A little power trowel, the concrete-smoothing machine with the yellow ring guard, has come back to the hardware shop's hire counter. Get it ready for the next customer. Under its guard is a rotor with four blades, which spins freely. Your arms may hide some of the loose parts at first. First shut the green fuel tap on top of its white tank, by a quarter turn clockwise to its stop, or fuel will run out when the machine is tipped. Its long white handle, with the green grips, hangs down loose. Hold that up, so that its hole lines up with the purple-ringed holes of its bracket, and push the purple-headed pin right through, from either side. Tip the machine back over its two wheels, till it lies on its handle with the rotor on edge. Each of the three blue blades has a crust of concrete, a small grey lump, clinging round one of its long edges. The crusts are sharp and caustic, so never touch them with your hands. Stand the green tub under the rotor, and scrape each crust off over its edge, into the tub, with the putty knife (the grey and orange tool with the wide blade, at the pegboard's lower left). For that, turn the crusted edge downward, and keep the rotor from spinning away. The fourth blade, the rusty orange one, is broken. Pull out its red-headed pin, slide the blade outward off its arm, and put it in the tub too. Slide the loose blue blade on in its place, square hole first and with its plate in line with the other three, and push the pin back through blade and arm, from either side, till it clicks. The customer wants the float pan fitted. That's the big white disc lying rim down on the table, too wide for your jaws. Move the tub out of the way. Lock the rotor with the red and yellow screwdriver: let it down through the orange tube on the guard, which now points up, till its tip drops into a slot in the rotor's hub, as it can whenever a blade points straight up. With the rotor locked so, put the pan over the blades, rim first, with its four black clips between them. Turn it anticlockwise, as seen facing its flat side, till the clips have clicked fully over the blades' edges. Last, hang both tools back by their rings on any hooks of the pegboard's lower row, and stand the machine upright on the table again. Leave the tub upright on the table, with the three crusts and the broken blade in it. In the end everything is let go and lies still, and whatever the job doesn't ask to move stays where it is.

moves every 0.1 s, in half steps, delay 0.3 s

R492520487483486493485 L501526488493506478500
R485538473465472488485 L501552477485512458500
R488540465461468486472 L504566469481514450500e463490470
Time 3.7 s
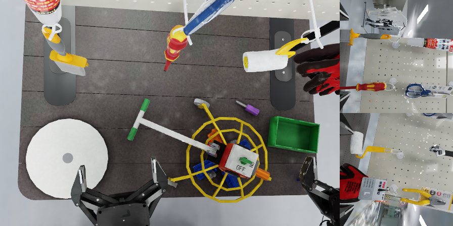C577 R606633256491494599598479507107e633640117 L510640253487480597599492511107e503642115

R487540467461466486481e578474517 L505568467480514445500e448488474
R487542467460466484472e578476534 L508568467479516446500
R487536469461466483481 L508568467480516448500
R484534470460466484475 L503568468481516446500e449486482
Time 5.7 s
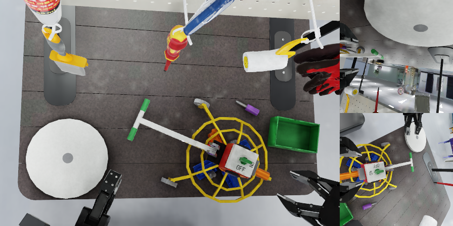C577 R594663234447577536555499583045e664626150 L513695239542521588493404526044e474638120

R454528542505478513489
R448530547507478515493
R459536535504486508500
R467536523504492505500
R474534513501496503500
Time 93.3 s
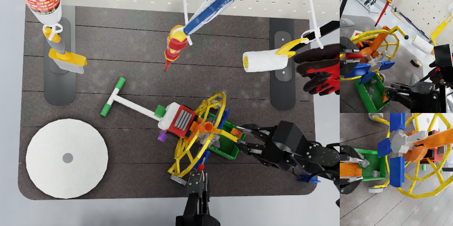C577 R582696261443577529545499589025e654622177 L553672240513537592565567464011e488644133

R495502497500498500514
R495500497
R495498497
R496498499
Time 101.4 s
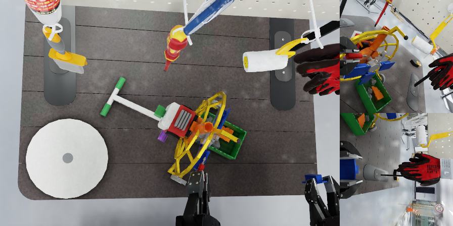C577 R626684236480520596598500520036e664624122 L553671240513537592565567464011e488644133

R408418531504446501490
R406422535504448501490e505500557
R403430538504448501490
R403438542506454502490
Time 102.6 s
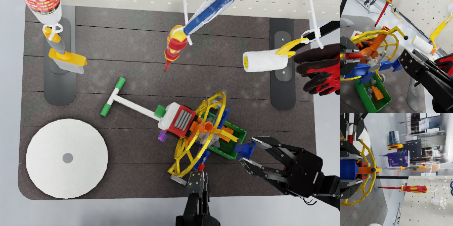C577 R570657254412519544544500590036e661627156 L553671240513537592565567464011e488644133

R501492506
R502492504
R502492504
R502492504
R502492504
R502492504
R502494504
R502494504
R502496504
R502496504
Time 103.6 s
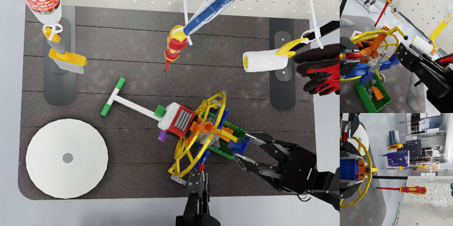C577 R569657254412518544544500590036e660628157 L553671240513537592565567464011e488644133

R501496503
R501496503
R501496503
R501498503
R501498503
R502498501
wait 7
R491500506
R480500511
R483502508
R485504504
R485506507
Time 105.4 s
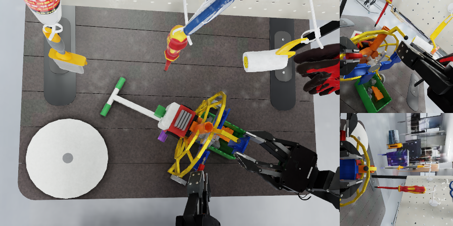C577 R568656255412518544545499589036e659628158 L553671240513537592565567464011e488644133

R483504508
R488504504
R489502502
R487504505
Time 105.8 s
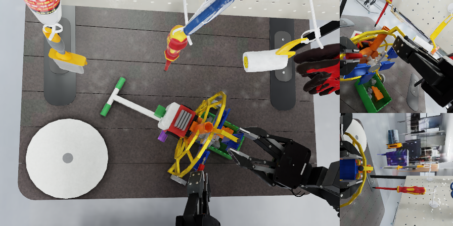C577 R565656257412518544545499589036e657629160 L553671240513537592565567464011e488644133

R484504506
R487504505
R492504502
R496504499
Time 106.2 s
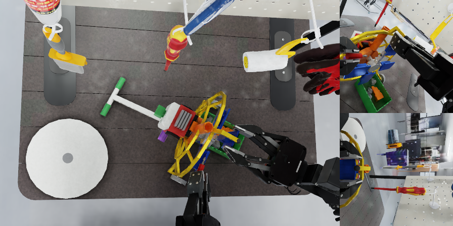C577 R563656258412518544545499589036e655630161 L553671240513537592565567464011e488644133

R498504499
R498504499
R498504499
R498504499
R498504499
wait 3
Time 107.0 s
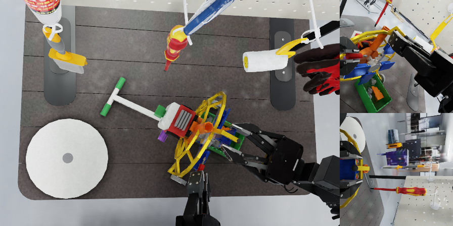C577 R562657258412518544545499589036e654630162 L553671240513537592565567464011e488644133

hold
R500502500
R500506500
R500506500
R500506500499498502490
R500508500
R500508500502498501490
hold
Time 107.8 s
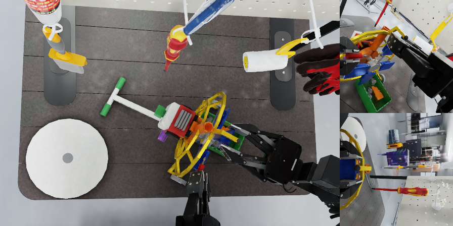C577 R562658258412518543544500590036e654630162 L553671240513537592565567464011e488644133

hold
hold
hold
R500504500
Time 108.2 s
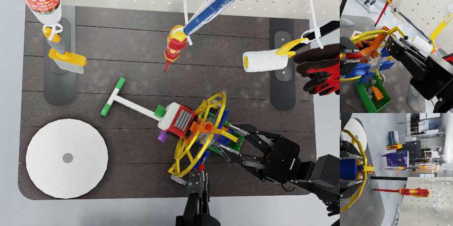C577 R562659258411518543543499590036e653631162 L553671240513537592565567464011e488644133

R500510500
R500512500
R500512500
R500514500
R500512500
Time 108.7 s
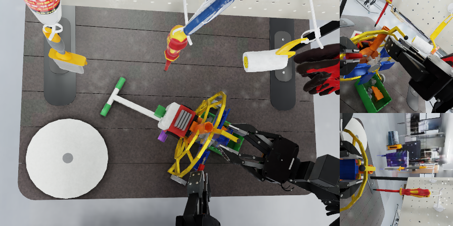C577 R562660258411517543543499590036e653631162 L553671240513537592565567464011e488644133

R501514498
R501514498
R500516500
R501520498
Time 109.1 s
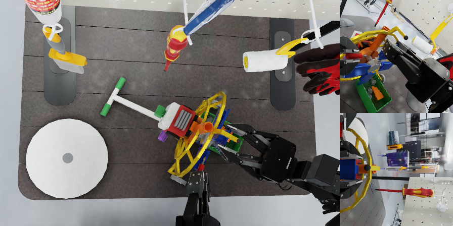C577 R562662258411517543543499590036e651632162 L553671240513537592565567464011e488644133

R500500500500500500490
hold
hold
hold
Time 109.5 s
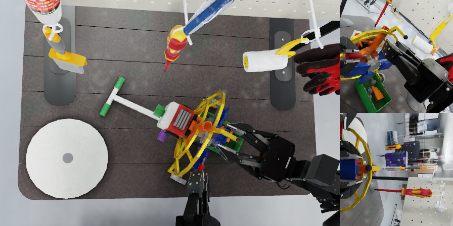C577 R561662259411516542543499590036e651632162 L553671240513537592565567464011e488644133

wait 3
R503498499
R504494498497500498490
R503496499
R503496502
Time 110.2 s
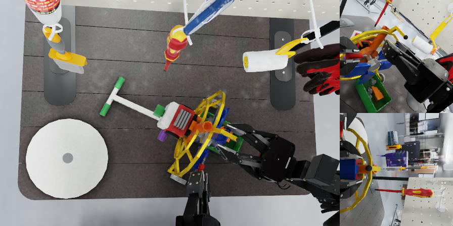C577 R561662259411516542543499590036e651632162 L553671240513537592565567464011e488644133

R503502502
R502506501
R502510501
R502514501
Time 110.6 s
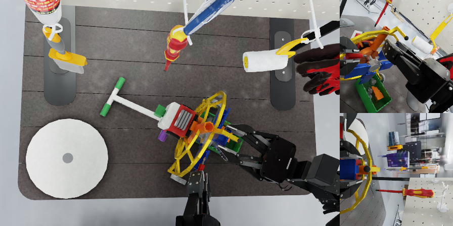C577 R562662258411517542543500590036e652632162 L553671240513537592565567464011e488644133

R502518501
R503518499
R501516498
R501518498
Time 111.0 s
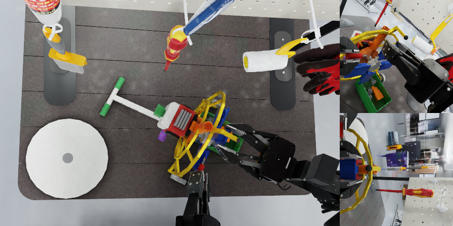C577 R562663259411517542543499590036e651632162 L553671240513537592565567464011e488644133

R501514498
R503510499
R503508499
R501506498
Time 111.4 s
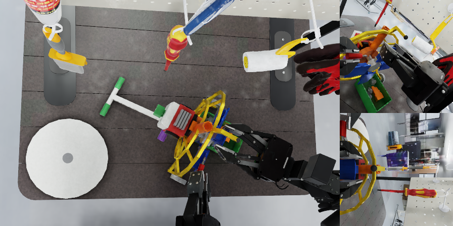C577 R561665259411517542543499590036e650632162 L553671240513537592565567464011e488644133

R501506498
R501506498
R501506498
R501506498
R501506498
R501506498
R501506498
R501504498
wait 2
R500502500500500500518
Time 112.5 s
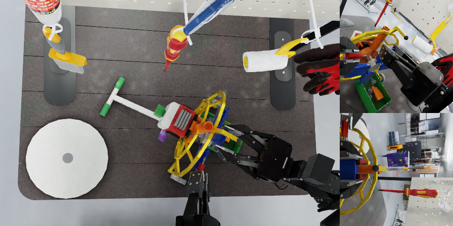C577 R562665258411517542543499590036e650632162 L553671240513537592565567464011e488644133

R500502500500500500518
R500498500500500500513
R497494501
R497494501
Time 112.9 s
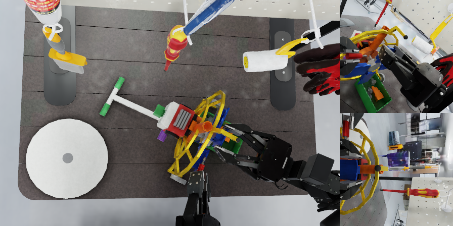C577 R562666258411518542543500590044e650632162 L553671240513537592565567464011e488644133

R497492501
R497492501
R497492501
R497492501
R522490489
R549490478
R542540485497500493500
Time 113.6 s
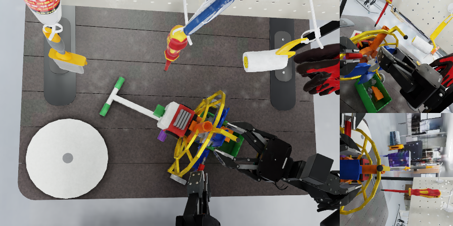C577 R562667258411518542543500590052e651632162 L553671240513537592565567464011e488644133

R516584494495500487500 Le494500513
R502614494491500482500 Le491500516
R499616497492500483500 L501496503
R492590504494500488500 L502498501
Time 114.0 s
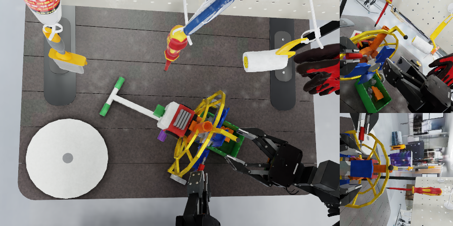C577 R569675255412523542543499590052e652632160 L553672239513538592565567464011e487644134

R484562509496500492500
R469530520 L509500516
R458518522 L516500530503498499490
R470504516502500501475 L518500537
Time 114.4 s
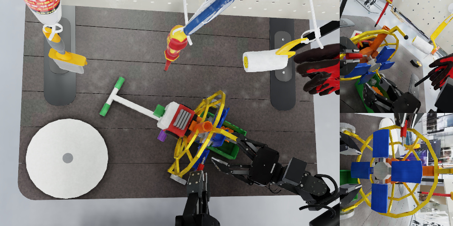C577 R568695255415534541543499590052e644635163 L553672240513537592565567464011e487644136

R490498508500500500475 L517502536e512502540
R501498506500500500484 L509498523e501500530
R499496504500500500492 L503496509
R501496503500500500491
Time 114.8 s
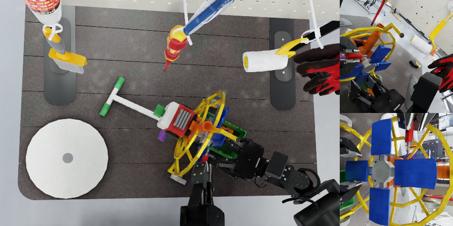C577 R563697257415535541543499590037e639636166 L556672246512537592566567465011e489644139

R501496503500500500491
R501496503
R501496503
R501496503
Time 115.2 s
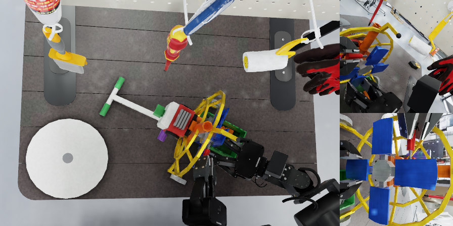C577 R563697257415535540543499590037e639636166 L556672247512536593566567465011e490644142

R499496504
R501496503
R501496503
R501498503
R501498503
R499496504
R499496504
R501496503
R501496503
R499496504
R499498504
R501496503
R501496503
R499496502
R499498502
R499496504
R498496503
R499496502
R499496502 L502496504
R499498502 L504492508496500502490
R499496504 L505494506
R498496503 L507490505
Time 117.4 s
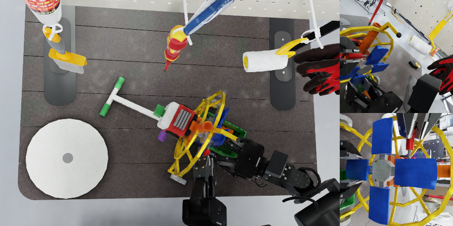C577 R563697257415535540543500590036e639636167 L556672247512536593565567465011e490644143

R499498502 L503496499e492498512
R499496502 L504498505e493498517
R499496502 L504496512
R498496503 L505500513
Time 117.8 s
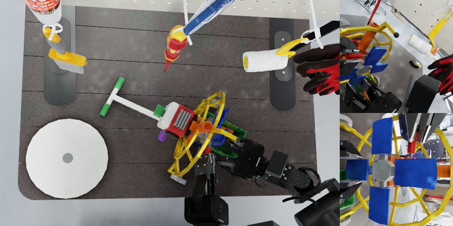C577 R563697257415535540543500590036e639636167 L557671248512538592565567464011e491644145

R498496503 L508500513
R499498502 L505500513
R501498503 L505500513
R499496502 L505502513e500496522
